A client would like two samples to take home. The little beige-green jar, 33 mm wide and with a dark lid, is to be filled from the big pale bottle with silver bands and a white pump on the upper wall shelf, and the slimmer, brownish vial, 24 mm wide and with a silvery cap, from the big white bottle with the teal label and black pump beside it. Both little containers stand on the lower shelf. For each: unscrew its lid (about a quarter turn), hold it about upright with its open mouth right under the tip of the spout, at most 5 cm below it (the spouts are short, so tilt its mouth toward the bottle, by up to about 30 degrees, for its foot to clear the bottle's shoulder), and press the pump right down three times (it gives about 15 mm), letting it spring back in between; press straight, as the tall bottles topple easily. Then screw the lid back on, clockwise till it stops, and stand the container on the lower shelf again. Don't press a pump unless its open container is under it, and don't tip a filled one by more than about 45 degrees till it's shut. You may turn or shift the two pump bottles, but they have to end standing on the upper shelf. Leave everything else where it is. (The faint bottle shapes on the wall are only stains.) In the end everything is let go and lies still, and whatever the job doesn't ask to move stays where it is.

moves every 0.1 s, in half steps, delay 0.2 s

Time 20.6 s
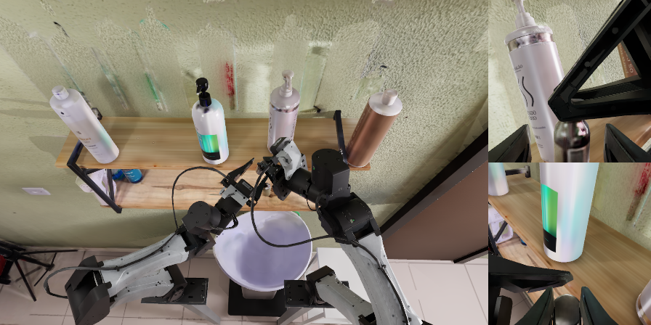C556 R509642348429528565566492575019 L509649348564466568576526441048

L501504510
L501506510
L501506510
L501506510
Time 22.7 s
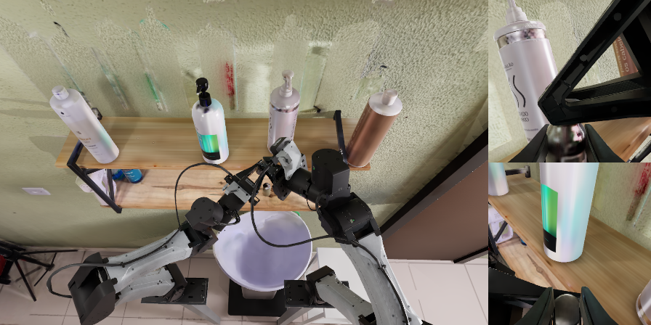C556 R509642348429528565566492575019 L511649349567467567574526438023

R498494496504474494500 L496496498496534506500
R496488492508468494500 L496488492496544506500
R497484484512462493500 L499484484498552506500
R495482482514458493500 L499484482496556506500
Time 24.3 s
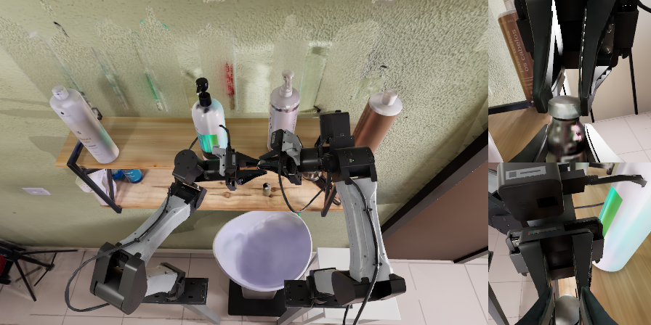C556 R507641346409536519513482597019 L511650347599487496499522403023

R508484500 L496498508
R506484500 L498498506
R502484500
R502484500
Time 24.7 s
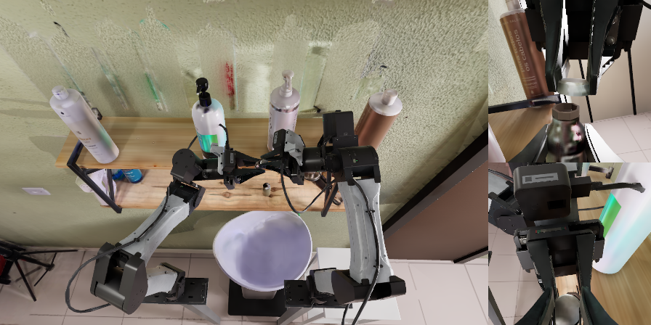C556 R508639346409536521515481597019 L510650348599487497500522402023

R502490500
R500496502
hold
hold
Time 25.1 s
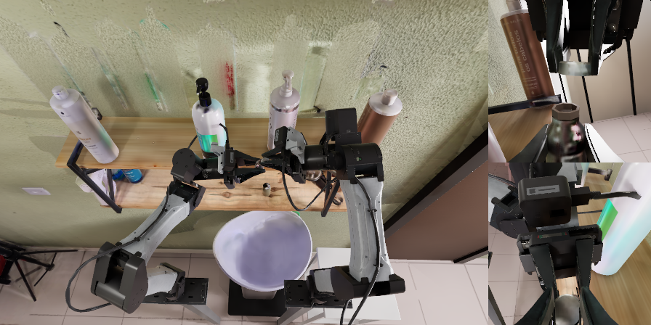C556 R509637345409536521515480597019 L510650348599487497500522402023

hold
hold
hold
hold
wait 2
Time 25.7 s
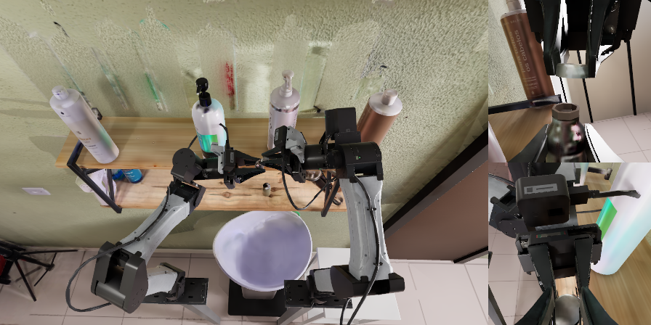C556 R509637346409536521515481597019 L510650348599487497500522402023

hold
R494484498488504507500 L494496500496492502500
R490472497475510515500 L486490501492484502500
R484454499457518522500 L474478505490470501500
R478442499444522527500 L462460504492460500500
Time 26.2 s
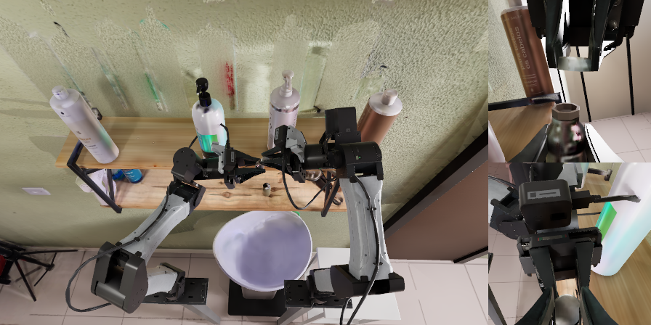C556 R508635346409535521517484597019 L510651349599489499501515401023

R466432502434522532500 L453448511494452500500
R457434510428522534500 L449438521496448500500
R453436521420524536500 L444432527496446502500
R450440529416526535500 L442432531496446502500
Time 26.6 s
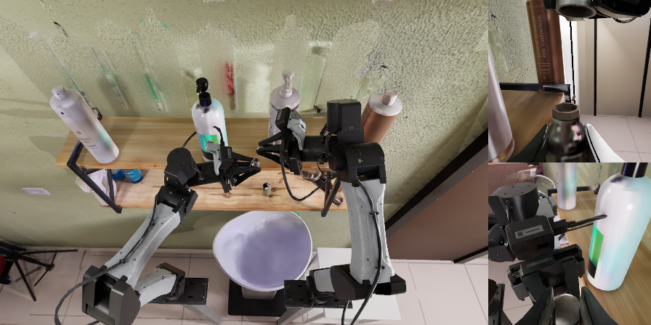C556 R504624348406525524527507596019 L505646349598494518519504402023

R450442535414528537500 L438432531496446504500
R450444539414528539500 L436434529494446504500
R452444541416528539500 L435438524494446504500
R454446544416528541500 L431440520494446504500
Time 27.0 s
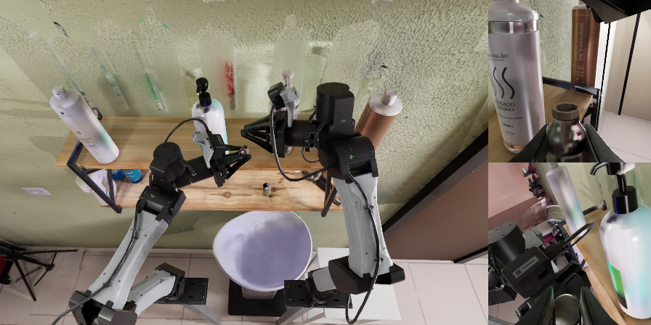C556 R496613352404515525530543585019 L498637353591501542542497409023

R453446546419528544500 L429444518492446506500
R455448548421528546500 L427446516492446506500
R457452552423528548500 L427448518492448506500
R461454556425528548500 L431456520490450505500
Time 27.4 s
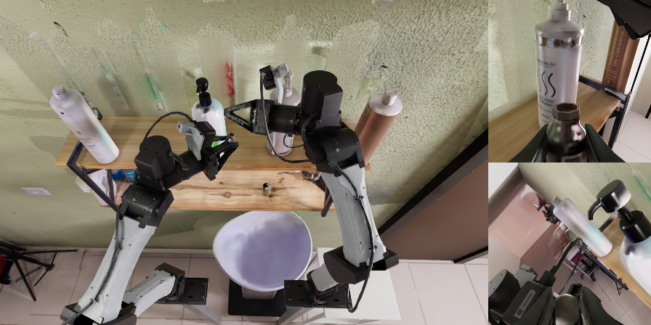C556 R487604357405505530524575562019 L489629354578509562563493423023

R466464564427528548500 L436468529488452505500
R472470569431528548500 L440476531486454503500
R480480565439526545500 L446484529488458503500
R485486561446522541500 L452488527488464503500
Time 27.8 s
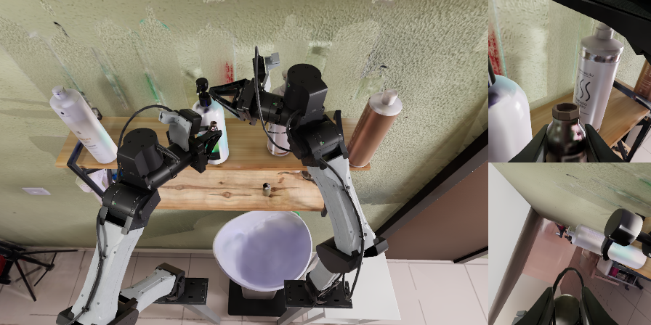C556 R481599365408496540510594532019 L480621357561516578579491439023

R491490550456518534500 L459494522490470503500
R494492540464516528500 L467496516492476504500
R495490524479512521500 L477502509496484502500
R497486512489510515500 L486502503498490500500
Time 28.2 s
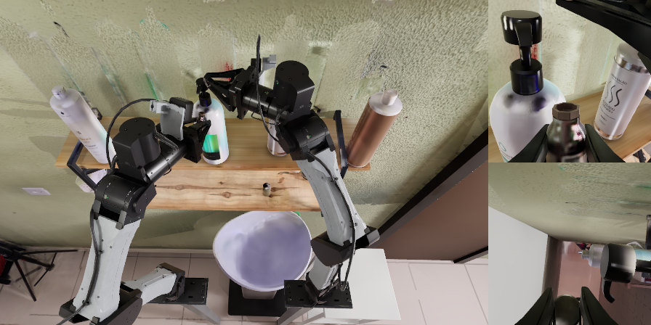C556 R479599374413493549496600507019 L474619361548521585588490453023

R498488504495508510500 L492506500498494500500
R498492504496506506500 L494506500
R496492502498504506500 L494506498
R496492502500504504500 L496506498
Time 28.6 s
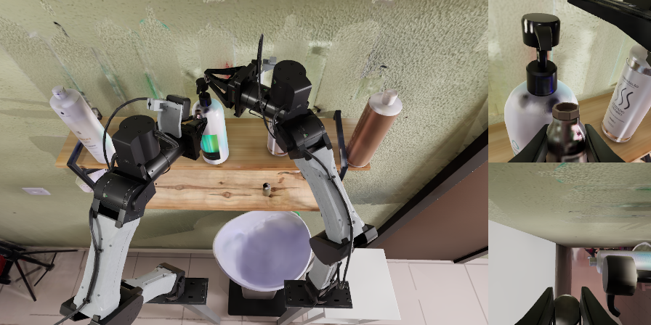C556 R479598375414491551492600504019 L473619361545521586589490456023

R498496502 L496506498
L496506498
L498506498
L500506496
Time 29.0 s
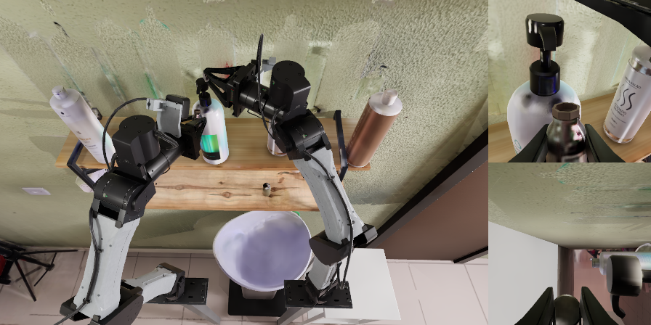C556 R479597375415490552491600504019 L473619361545521587589490457023

L500506496
L498506498
hold
hold
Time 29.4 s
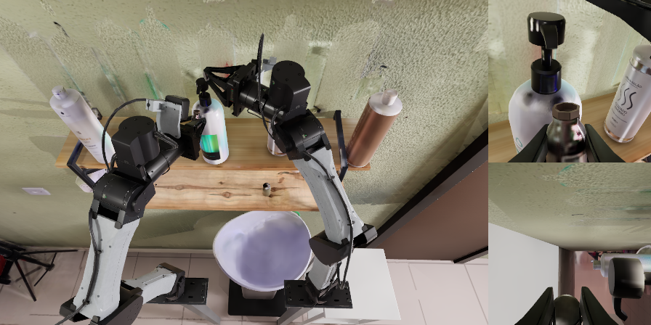C556 R479597375416490553490599504019 L472619361544522587590490457023

hold
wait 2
R486506503502500502500 L499498512
R473510509502500504500 L499498524
R467522512 L500496536500498500500
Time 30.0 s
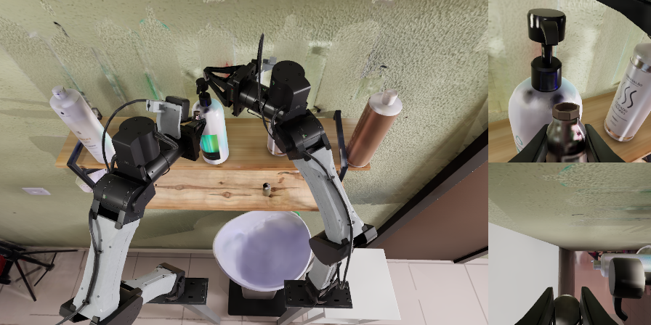C556 R478596375416488552489599505019 L472619361544522587590490457023

R471524516498502502500 L506494544
R479524519 L506488540
R483526519494504498500 L504480532506500496500
R489522517494504496500 L501476518506502496500
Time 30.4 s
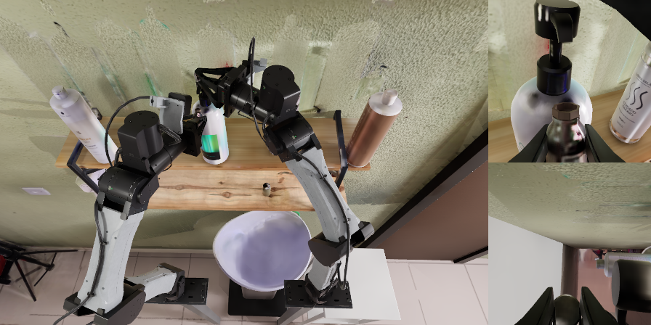C556 R473598376415486551488599507019 L473622367543525587590489459023

R493518516494502498500 L501476510506502496500
R497514514 L500478506506502498500
R499512510 L502480506
R499510510 L500480506
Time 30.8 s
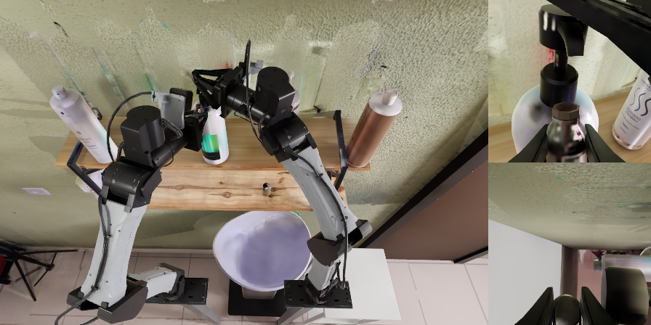C556 R472600377415487551488599506019 L473621368543525587590489459023

R499510510 L500482506
R499510510 L500488506
R500510508 L502492504
R500510508 L502494502
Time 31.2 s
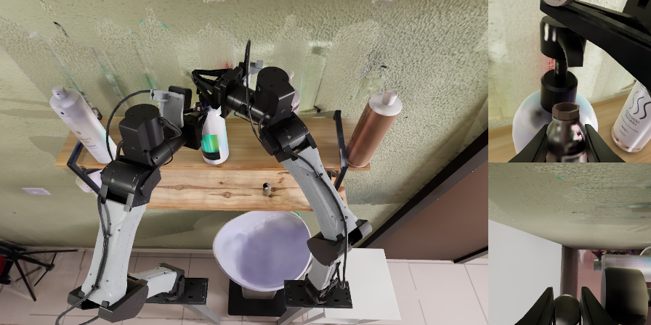C556 R472600377415487551488599506019 L473620369543523587590489458023

R500510508
R500508508
R498508508
R498508506
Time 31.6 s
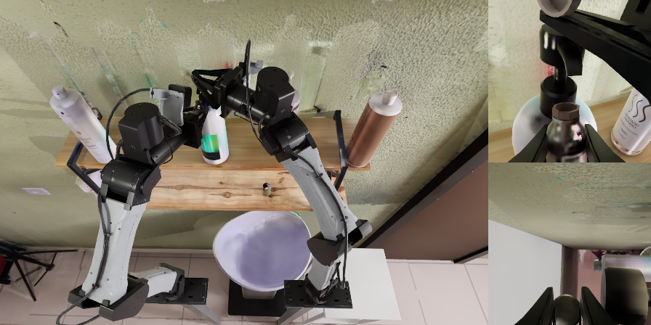C556 R472600377415487551488599506019 L473619369544522587590489458023

R498508506
R498508506
R498508506
R498508506
R498508506
R498506504
R496508504
R498506504
R498506504
R498506504
R498506504
R498504504
R498506504
R498504504
R500506504
R500504504
R498506504
R514500507 L502500500
R528496510500502498500 L506500498
R532494508 L504500500
R534494506 L504500500
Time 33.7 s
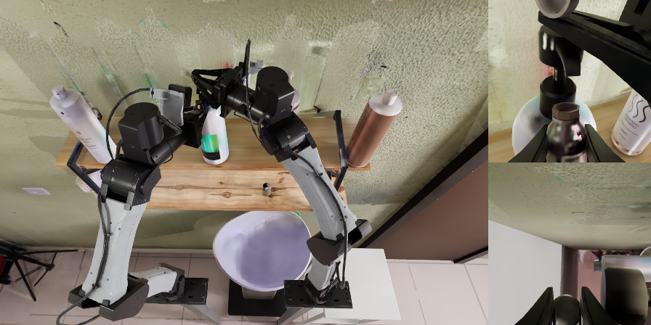C556 R472600377416487552488599506019 L473619369544522587590489458023

R522492497 L504500500
R515492491 L504500498
R511490489 L504502498
R511490489 L504502498
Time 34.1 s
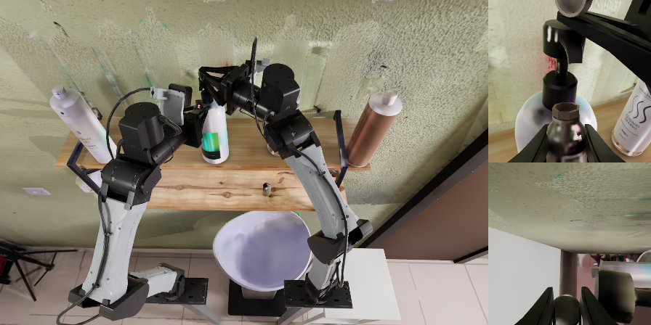C556 R475600380417488554489599505019 L473619369543522587590489458023

R511490489
R511490489
R509490488
R507490488
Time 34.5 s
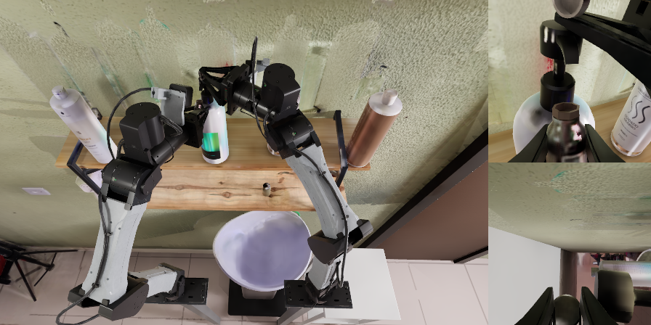C556 R476600380416488553489599505019 L473619369544522587590489458023

R507490488
R507490490
R506490492
R504492494
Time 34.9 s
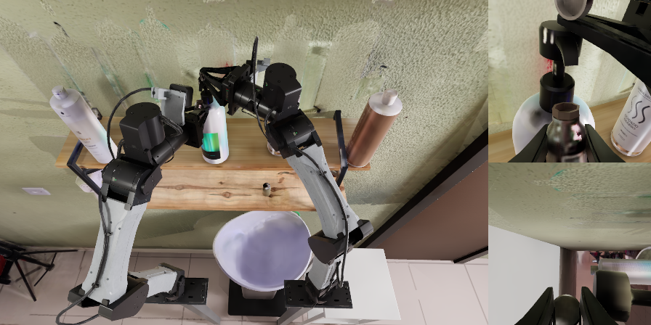C556 R476601379415489552489599504019 L473619369544522587590489458023

R504492494
R504492494
R504492496
R502492496
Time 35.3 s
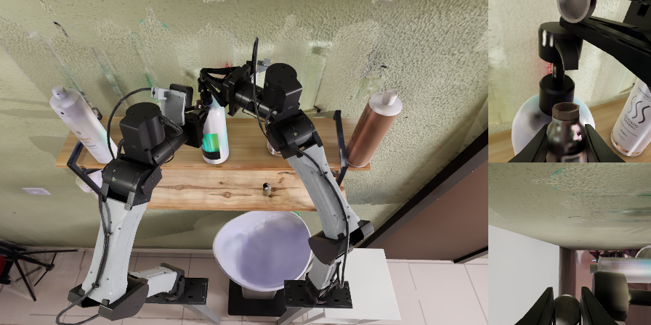C556 R476601379415489552489599504019 L473619369544522587590489458023

R502490496
R502490496
R502490496
R502490496
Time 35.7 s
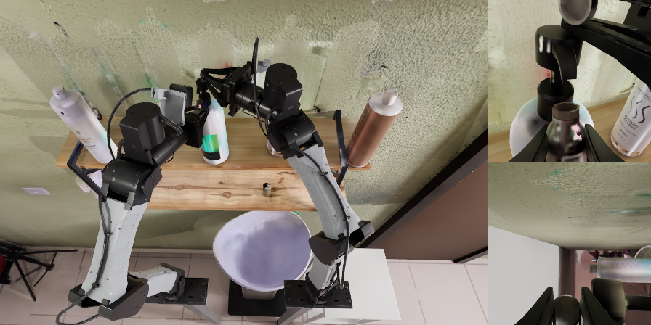C556 R476601379415489552490599504019 L473619369544522587590489458023

R502492496
R502492496
R502492496
R500492496
R500492494
R500492494
R492506494496498496500
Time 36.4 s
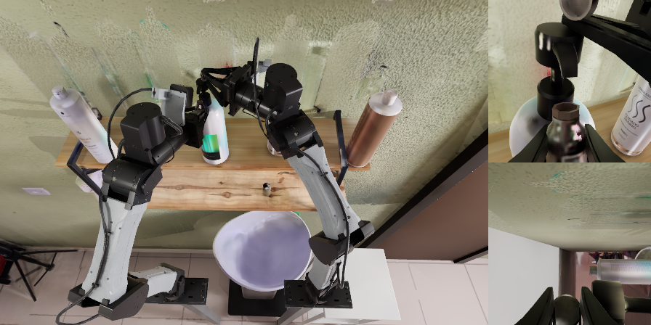C556 R477601379416489553490599504019 L473619369544522587590489458023

R486518493490498491500
R475556511481496483500
R466594532475496477500
R457636548466496468500
R451676559454496461500
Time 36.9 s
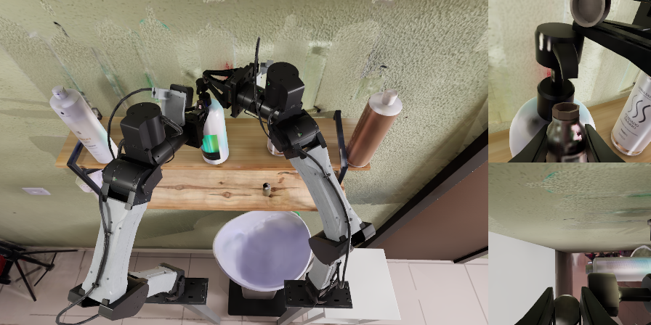C556 R478601378416494554493600500019 L473619369544522587590489458023

R446686563452496461500
R444680565456494468500
R449664559459494472500
R449662557459494472500
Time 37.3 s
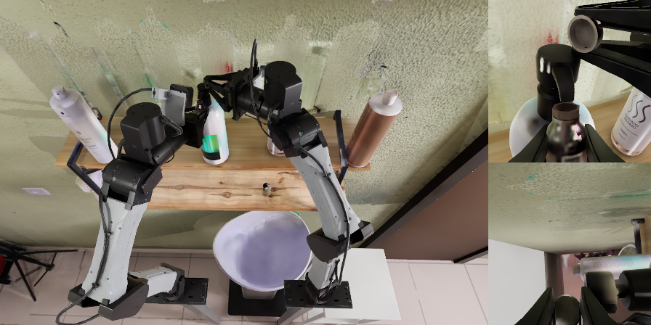C556 R478605378416501554499600496019 L473619369544522587590489458023

R451650553463494474500
R455638550465494476500
R462588538479496489500
R471538524492496500500
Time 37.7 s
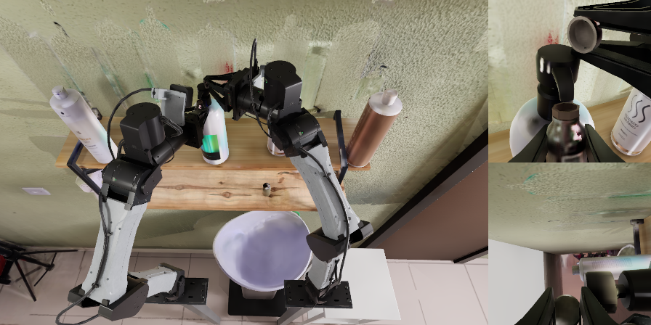C556 R478605378416501554499600496019 L473619369544522587590489458023

R477508515502496506500
R488478499507496512500
R490482495503496512500
R492478492503496512500
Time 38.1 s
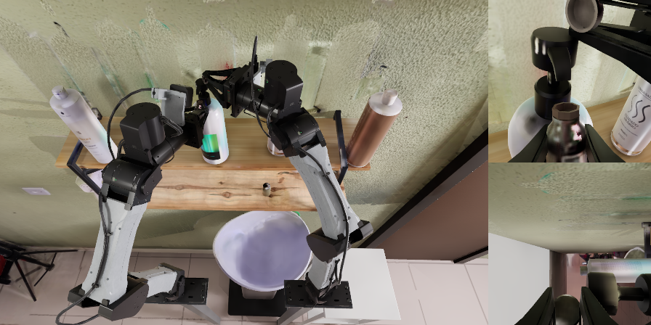C556 R477601379416494554495600503019 L473619369544522587590489458023

R495482490501496510500
R495490488500496506500
R490516495492496498500
R486532499488496491500
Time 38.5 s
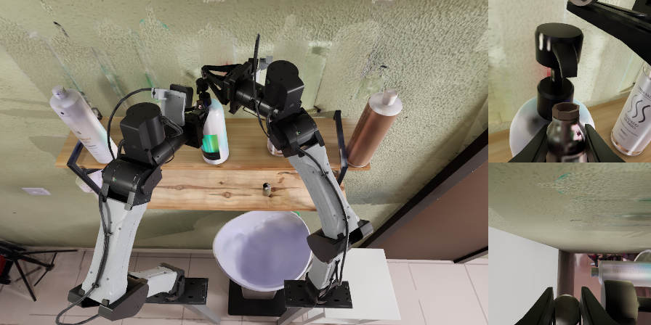C556 R477599379416489554490599505019 L473619369544522587590489458023

R477568513479496485500
R469594526473496478500
R462636538462496470500
R455676550452494459500
